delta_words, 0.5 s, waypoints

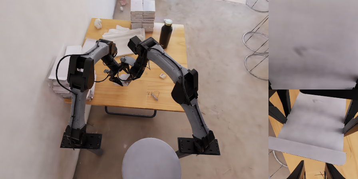R 0 732 484, -31 95 -7, 37 19 91, 26. L -51 778 497, 60 69 -40, 54 2 84, 86. Camera 867, 0 88 48, 100 0 0

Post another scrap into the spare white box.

R right 47 up 16 near 21 tipaway 2 cw 3 open 1 L right 0 tipaway 0 close 3
